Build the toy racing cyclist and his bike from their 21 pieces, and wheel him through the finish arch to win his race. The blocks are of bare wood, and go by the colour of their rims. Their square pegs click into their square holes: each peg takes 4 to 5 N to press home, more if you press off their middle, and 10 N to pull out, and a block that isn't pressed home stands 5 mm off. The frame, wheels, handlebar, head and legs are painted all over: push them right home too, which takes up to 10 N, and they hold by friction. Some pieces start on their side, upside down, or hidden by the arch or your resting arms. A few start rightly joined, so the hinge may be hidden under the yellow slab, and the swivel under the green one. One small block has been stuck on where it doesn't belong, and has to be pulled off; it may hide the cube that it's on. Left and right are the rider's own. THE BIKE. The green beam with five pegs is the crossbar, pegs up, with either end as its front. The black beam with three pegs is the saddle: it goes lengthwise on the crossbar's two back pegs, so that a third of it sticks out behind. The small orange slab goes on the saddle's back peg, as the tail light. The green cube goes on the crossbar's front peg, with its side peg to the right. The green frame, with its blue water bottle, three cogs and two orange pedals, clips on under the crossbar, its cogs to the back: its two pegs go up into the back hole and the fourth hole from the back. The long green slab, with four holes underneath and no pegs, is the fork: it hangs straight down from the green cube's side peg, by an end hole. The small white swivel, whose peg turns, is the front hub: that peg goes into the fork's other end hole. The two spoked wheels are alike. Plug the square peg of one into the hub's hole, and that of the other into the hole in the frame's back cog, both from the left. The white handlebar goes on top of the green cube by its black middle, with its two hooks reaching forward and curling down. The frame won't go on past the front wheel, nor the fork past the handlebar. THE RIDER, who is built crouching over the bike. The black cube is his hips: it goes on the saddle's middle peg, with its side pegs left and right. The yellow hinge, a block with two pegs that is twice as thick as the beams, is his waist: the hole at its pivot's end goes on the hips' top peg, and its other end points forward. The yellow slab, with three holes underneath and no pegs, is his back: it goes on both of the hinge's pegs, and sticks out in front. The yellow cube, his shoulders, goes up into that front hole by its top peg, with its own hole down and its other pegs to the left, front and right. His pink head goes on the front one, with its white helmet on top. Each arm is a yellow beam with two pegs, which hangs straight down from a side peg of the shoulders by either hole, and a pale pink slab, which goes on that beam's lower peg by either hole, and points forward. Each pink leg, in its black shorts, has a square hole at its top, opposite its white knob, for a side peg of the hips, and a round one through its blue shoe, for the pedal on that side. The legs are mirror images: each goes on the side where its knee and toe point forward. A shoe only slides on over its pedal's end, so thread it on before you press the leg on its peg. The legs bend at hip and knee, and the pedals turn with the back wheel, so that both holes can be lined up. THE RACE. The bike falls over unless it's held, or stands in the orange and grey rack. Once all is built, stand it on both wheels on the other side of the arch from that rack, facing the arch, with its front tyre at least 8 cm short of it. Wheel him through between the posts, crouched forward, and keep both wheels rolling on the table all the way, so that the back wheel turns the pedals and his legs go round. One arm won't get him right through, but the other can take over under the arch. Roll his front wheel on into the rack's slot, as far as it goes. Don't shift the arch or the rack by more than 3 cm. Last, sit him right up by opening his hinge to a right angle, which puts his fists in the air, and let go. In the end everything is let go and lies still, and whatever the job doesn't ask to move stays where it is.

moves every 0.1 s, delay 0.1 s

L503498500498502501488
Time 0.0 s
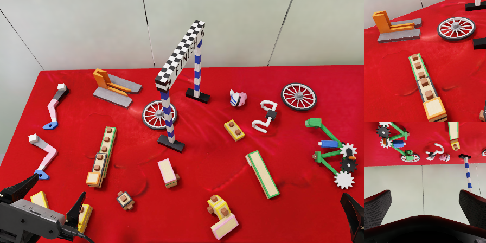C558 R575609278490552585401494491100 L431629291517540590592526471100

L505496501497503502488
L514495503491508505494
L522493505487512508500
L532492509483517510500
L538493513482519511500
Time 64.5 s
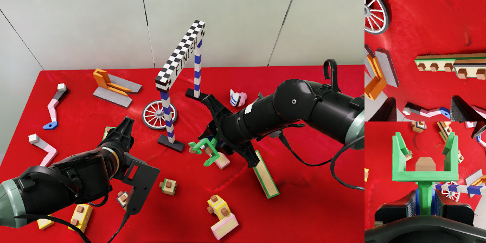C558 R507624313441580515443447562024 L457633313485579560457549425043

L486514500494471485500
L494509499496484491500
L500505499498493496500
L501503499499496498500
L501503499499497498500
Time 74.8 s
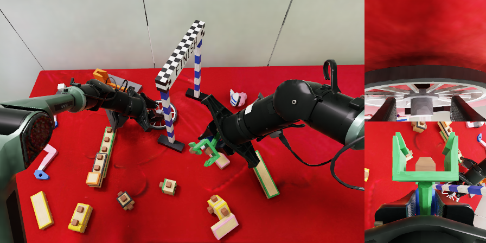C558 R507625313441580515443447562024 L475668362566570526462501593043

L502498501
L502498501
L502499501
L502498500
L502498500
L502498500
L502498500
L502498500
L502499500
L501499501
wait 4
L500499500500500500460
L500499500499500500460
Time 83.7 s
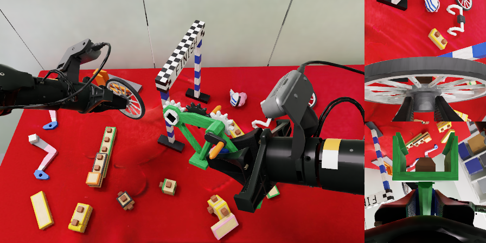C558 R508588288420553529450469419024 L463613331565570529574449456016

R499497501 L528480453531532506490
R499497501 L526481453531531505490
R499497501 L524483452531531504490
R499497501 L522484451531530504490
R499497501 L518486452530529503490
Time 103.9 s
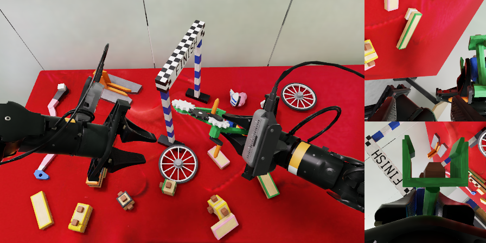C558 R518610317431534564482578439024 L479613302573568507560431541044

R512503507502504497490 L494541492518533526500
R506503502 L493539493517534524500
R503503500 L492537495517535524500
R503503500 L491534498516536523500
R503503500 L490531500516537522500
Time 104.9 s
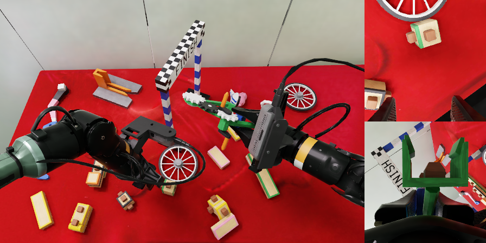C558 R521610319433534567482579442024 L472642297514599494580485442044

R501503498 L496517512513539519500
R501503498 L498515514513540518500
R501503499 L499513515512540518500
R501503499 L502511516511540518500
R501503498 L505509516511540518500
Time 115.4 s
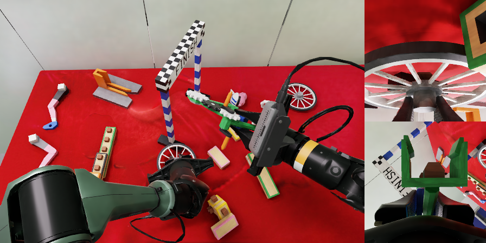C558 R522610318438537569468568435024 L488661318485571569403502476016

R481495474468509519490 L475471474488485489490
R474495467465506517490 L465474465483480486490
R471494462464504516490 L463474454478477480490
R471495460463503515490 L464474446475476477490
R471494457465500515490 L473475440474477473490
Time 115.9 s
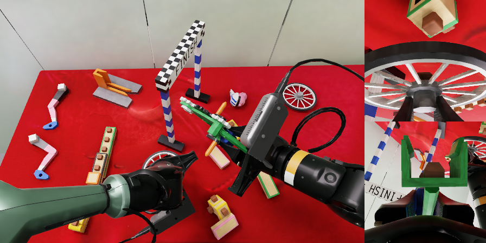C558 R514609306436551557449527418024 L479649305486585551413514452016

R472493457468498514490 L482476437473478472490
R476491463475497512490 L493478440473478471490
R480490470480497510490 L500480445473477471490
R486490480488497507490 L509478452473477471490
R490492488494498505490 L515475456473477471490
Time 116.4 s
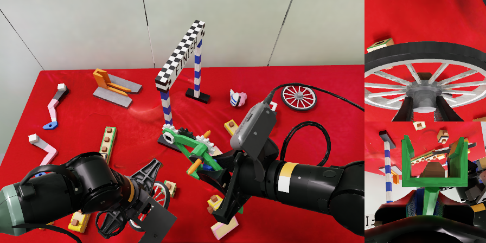C558 R505608290426559533449483416024 L474638282512598515442519421016

R494493494498498502490 L521468462474478470490
R496494498 L524463467474478469490
R498494500 L525458474475478469490
R498494501 L525455479475478469490
R498494501 L522455487475479470490
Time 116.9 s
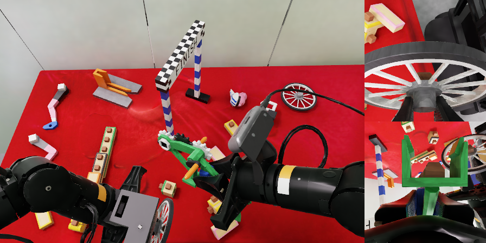C558 R503607287425559529451478416024 L482624268551585492478504403016

R498494502 L520456492475480471490
R498494502 L515461498479484475490
R498494502 L512466501483486479490
R498495502 L507476502490491486490
R498495502 L504484502494494491490
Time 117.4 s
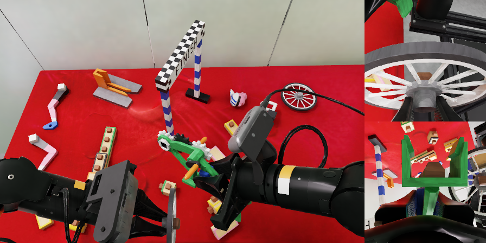C558 R503607287425559528451478416024 L489608267580559487500480402016

R498495502 L502492501497497495490
R498495502 L501496500498498497490
R498495502
R498495502
R498495502
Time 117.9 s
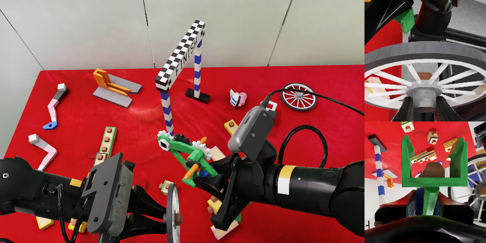C558 R503607287425559528451478416024 L490606268584554488502476403016

R498495502
R498495502
R498495502
R498495502
R498495502
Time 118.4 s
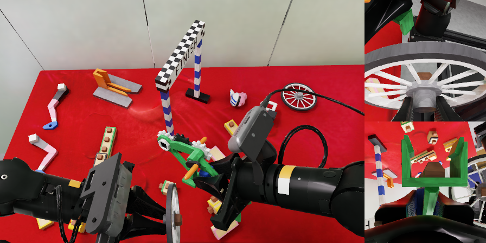C558 R503607287425559528451478416024 L490605267584553488502475403016

R498495502
R499497501
hold
hold
hold
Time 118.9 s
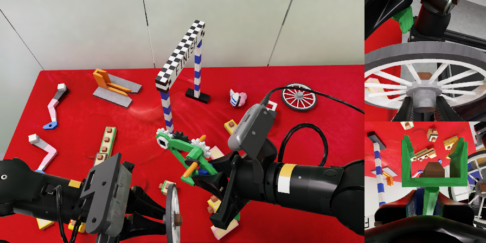C558 R503606287424558529451478416024 L490605267584553488502475403016

R501503503500501499490 L500501504497497501490
R503506505499502498490 L501501508495494501490
R507515512496505496490 L500504521487485502490
R511524518494508495490 L500506532480478503490
R514528519493509494490 L499510541473472503490
R515529517493508493490 L497512546471469502490
R511523511494506495490 L495511548470467501490
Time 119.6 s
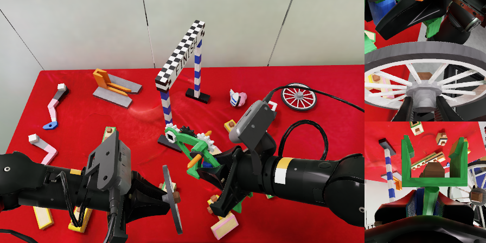C558 R506611293430563532443478421024 L489608280585553500530453417016

R508518506495504496490 L493511547470467500490
R505513502496503497490 L492511543473470499490
R504511501497502498490 L491509540476473498490
R503510500497501498490 L496506533483479498490
R503509500 L500505528487485498490
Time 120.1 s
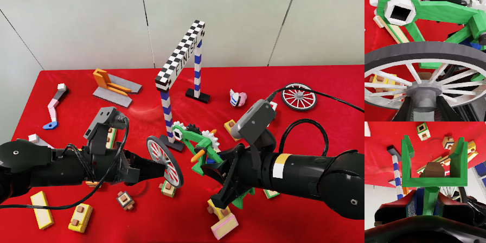C558 R508613295432565533441477423024 L485613295583555514554430454016

R503509500 L506503523493491499490
R502509500 L510502519496495499490
R502509500 L510501515498497500490
R502508500 L509500510
R502508500 L506500505
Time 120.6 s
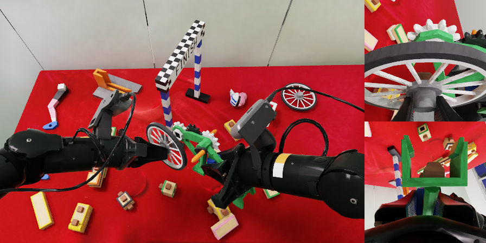C558 R508614295432566533441478423024 L486615303581555519558426467016

R502508499 L504499503
R502508499 L503499502
R502508499 L503499502
R502508499 L503499502
R502508499 L503499502
R502508499 L503499502
R502507500 L503499502
R501505500 L502499502
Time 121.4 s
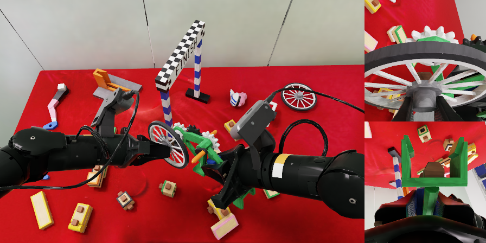C558 R508615295433567532440477423024 L487615304581555519558426467016

R501503500
hold
hold
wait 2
R500500500 L503500500502500500490
R499499500 L505500501505500500490
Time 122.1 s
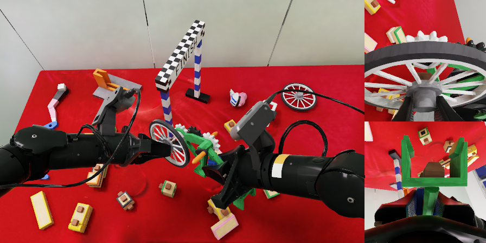C558 R508616295433567532440477423024 L488615304581555519558425468016

L506501502504500500490
L504502503503500500490
L503503503
R499498500 L502503502
R499498500 L502502502
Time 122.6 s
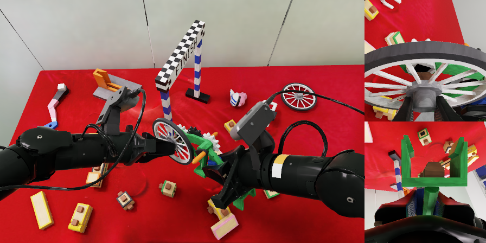C558 R508616295433567532440476424024 L490615305581554521558426466016

R500498501 L502500502
R500498501 L502500501
R499498501
R499498500
R499498500
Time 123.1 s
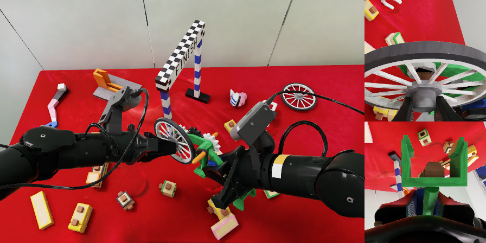C558 R508616295433568532439476424024 L490615306581554521558426466016

R499498501
R499498501
R499497501
R499498501
R499498501
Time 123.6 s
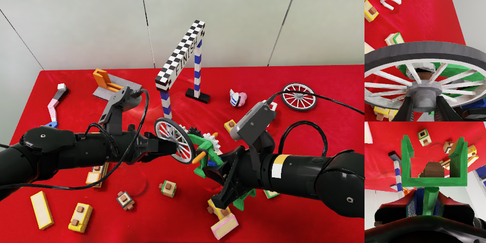C558 R508616295433568532439476424024 L490615306581554521558427465016

R499498501
R499498501
R500498501
R500497501
R499498501
R499498500
R499497501
R499497501
R499497501
R499497501
R499497501
R499497501
R499497501
R499497501
R499497501
R499497501
R497497498502498500490 L498500502499500503490
R496496496502496500490 L497500504499500505490
R496494499503497501490 L498502503499500505490
R496491501504498501490 L499505500499500504490
R495489502504499502490 L501506496499501502490
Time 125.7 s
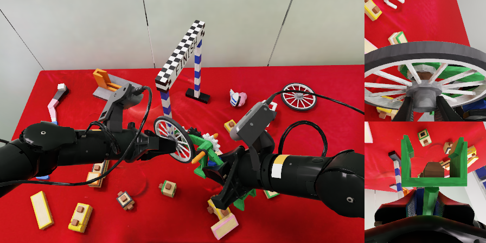C558 R508616295433568531440477423024 L490615306580557520560428465016

R494486504505499503490 L502506494498502502490
R494484504505499504490 L498508498498500502490
R494484504505499504490 L495510503498498503490
R494483505506499504490 L498508498498500502490
R493481507507499505490 L501506492498503501490
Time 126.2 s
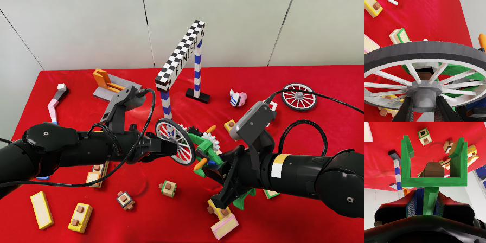C558 R508615295433567532440477424024 L490616306579558519561429465016

R493480506507499505490 L498508496498501502490
R494479505507499505490 L495511502498498503490
R496491499503498502490 L497503504499498501490
R498503492500496498490 L500495506500497499490
R498504491499496498490 L500495505501498499490
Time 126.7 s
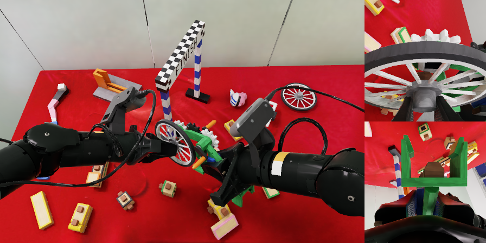C558 R508614296432566533440477423024 L490617305579558519561429466016

R499505490499496497490 L499496506503499500490
R501505494499498498490 L500497502502500500490
R503505497498500498490 L500497499501501500490
R502505497 L500497500
R501504497 L500497501
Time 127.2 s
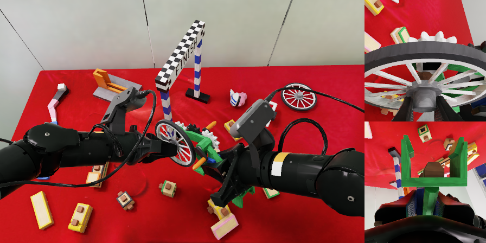C558 R508615295433567533440477424024 L490617305579558519561429465016

R501503499 L500497501
R501502499 L499497501
R500502499 L499497501
L500497501
L500497501
L499498501
L499498501
L499498501
L499498501
L499498501
hold
L499498501
hold
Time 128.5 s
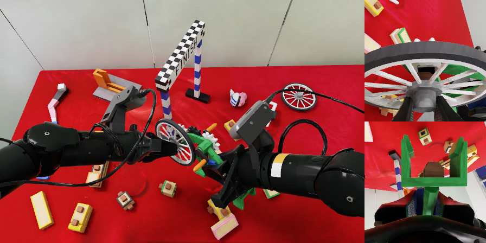C558 R508616295434568532440477424024 L490616306579558519561429465016

hold
hold
L498499497
L497498493501500499490
L494498490
L491501488
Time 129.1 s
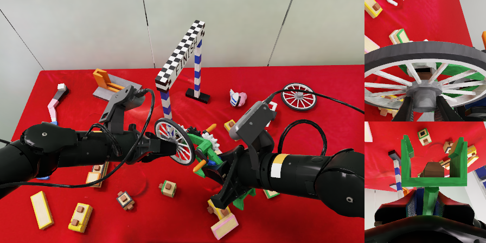C558 R508616295434568532440477424024 L490615305579558520561429464016

L491501489
L492502490
L494502493
L495502495
L498502498
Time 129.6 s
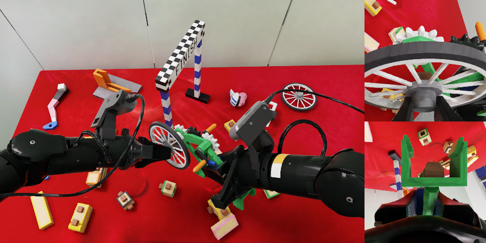C558 R508616295434568532440477423024 L487614303579557521560429464016

L499502499
L501502500
L502502501
L502502500
L501503499
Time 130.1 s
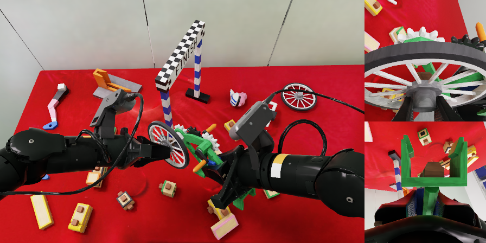C558 R508616295434568532440477423024 L487614303579557521560429464016

L501503499
L501503499
L501503499
L500503500
L500503500
L501502500
L501502499
L501502499
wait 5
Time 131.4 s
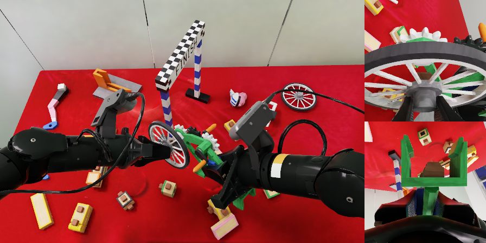C558 R508616295434568532440477423024 L487614303579558520561429465016

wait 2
L500500500501500501490
L500500501503500501490
R500500500500499498490 L501501503505500503490
R500499501 L501503504508500505490
R500498501499499497490 L500504504510500507490
R499497501499499497490 L499504505512500509490
R499497501499498496490 L497503504513500509490
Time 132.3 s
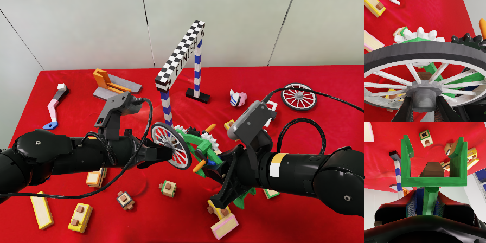C558 R508616295435570531440479422024 L488616303576561523564436458016

R500497501499498496490 L497501504514500509490
R500497501499499496490 L497500503513499508490
R500497501499499497490 L497500503511499507490
R500497501 L496500502508499505490
R500498500499499498490 L496500502506498504490
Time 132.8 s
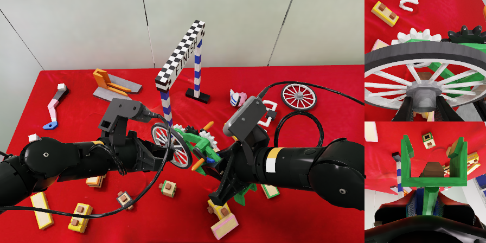C558 R508616296438572530441482421024 L488616304570564530569449449016

R500498499 L497500501504498502490
R500498499 L497499501503498501490
R500497500 L497499502
R500497500 L498499501
R500497500 L498499501
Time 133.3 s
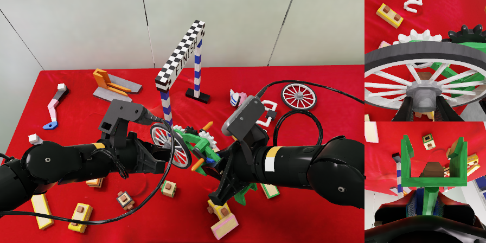C558 R508616296439573529441482421024 L488617304568565533571452448016

R500498499 L498498501
R499498499 L498498501
R500498499 L498498501
R500498500 L497498502
R500498499 L497498502
R500497499 L498499501
R500498499 L498500501
R500498500 L498500501
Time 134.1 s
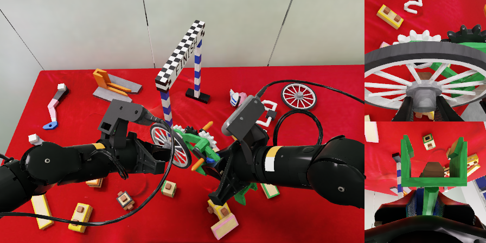C558 R508616296439573529441483421024 L488617304568565533571453447016

R500498500 L498499501
R500497499 L498499501
R499497499 L498499501
R499498499 L498499501
R500497500
R500497500
R500497499 L499499501
R499498499 L498499501
R499498499
R500498500
R500497500
R500497500
R499497499
R499498499
R499497499
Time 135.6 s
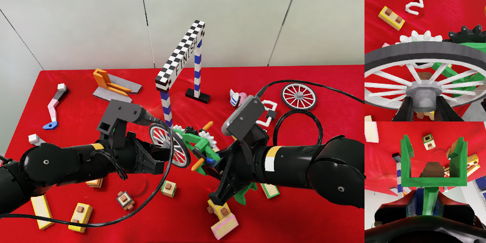C558 R508616296439573529442483421024 L487616304568565534571453447016

R500497500
R500498500
R500498499
R499497499
R499497499
R500498499
R500497500
R499498500 L500500500501501501490
R499499500499500499490 L499501501
R499499500498501498490 L499501502503502503490
R498497501497502498490 L499502504504503505490
R497496500495503497490 L499503505506504507490
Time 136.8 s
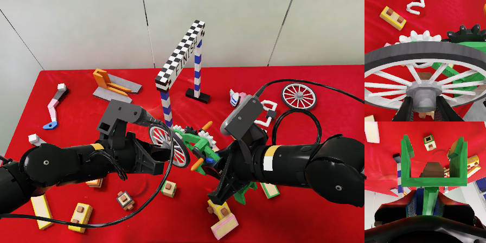C558 R508616296440574529441483421024 L487617304567566535571456446016

R497495500494503497490 L499502506507505507490
R497495501493504496490 L500501507507505508490
R497495501493504495490 L500501507508506509490
R497495501493504495490 L500501507509506509490
R498495500494504495490 L500502506509506508490
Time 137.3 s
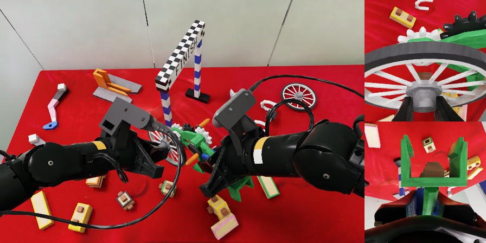C558 R506615297445580526437481425024 L485618306562570537572470437016

R498496500494503496490 L501501506508505507490
R499496500495503497490 L501500506507505506490
R499497500496503497490 L501500506505504504490
R500497500497502498490 L502499505504503503490
R500498499 L502499504503502502490
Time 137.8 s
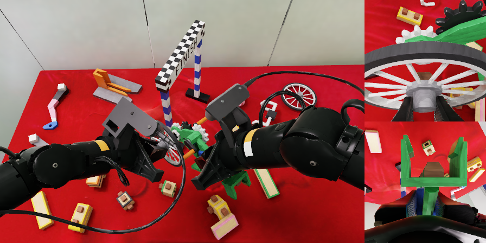C558 R505614298450583523433479429024 L485619307558572539570481431016

R501498499 L502499504
R501498499 L503498503
R501498499 L503499503
R501498499 L503499503
R501498499 L503499503
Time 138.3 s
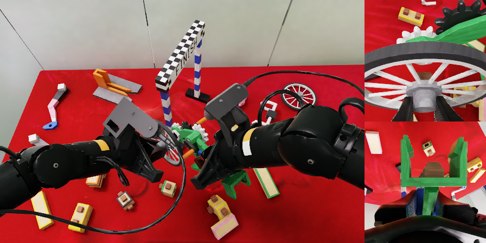C558 R505614298451584522433479429024 L485619307557572539569484430016

R500498499 L503498502
R500498500 L503498502
L503498502
L503498502
L503498502
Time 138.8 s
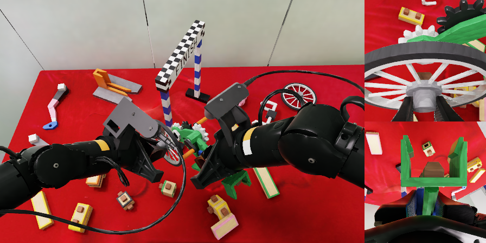C558 R505613298451584522433479429024 L485619307557572539569484429016

L503498502
L503498502
L503499502
L502500502
hold
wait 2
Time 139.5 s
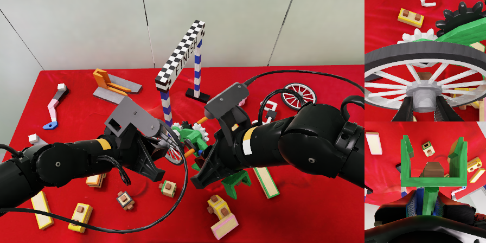C558 R505613298451584522432479429024 L485619308557572540569484429016

hold
L501499501
L503499502
L504500502
L504500503
L503501503
L503500502
L503501502
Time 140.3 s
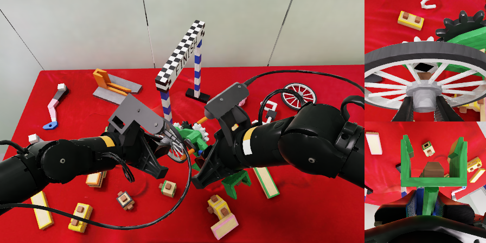C558 R505613298451584522432479429024 L487619309557572540569484429016

L503500501
L501500501
hold
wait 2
R497499497500499501490 L500499502502499500490
R494498495500498501490 L501498504503499501490
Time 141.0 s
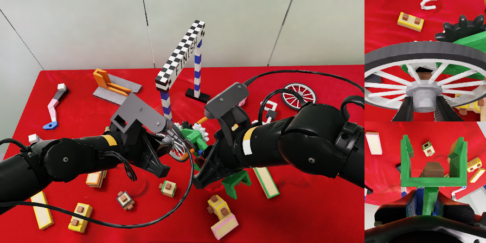C558 R505613298451584522432479429024 L487619309557572540569485429016

R493497494500498502490 L501498505503499501490
R493497494500497502490 L501498505
R492496493500496502490 L503496507502499499490
R490495491501495503490 L504495509503498498490
R486494488501494504490 L505494512504498498490
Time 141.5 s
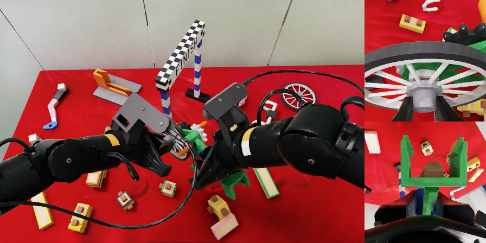C558 R504612297450584522433479429024 L488619310556572541569487429016

R482492484501492505490 L507492515504497497490
R481491482501491505490 L506491515504497497490
R478489480501489506490 L505489515504496496490
R477489479500490507490 L504488515504495496490
R477489479499491507490 L503487516504494495490
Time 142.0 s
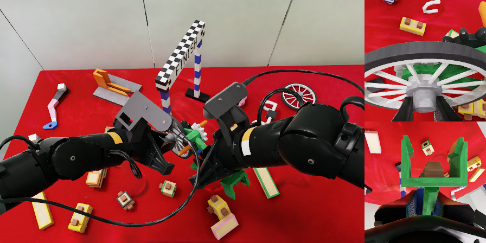C558 R505612298450584522433479429024 L489619311557571541568488428016

R478490480500490506490 L503489515504495496490
R479490480501489505490 L503491513504496497490
R478490480502488505490 L504492512504497497490
R478489479503486505490 L504491511505498498490
R477489479502487506490 L504489513506497497490
R476488478501489507490 L504487514506496496490
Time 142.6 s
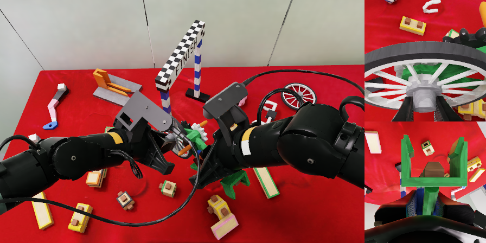C558 R505613298451584522433479429024 L489619311556571541569487428016

R485493486500493505490 L503492509503497497490
R494498493500497502490 L501497504501498499490
R495498494500497502490 L500498504
R495498494500497501490 L500498503501499499490
R496499495 L500498503
R496499495500498501490 L500499503
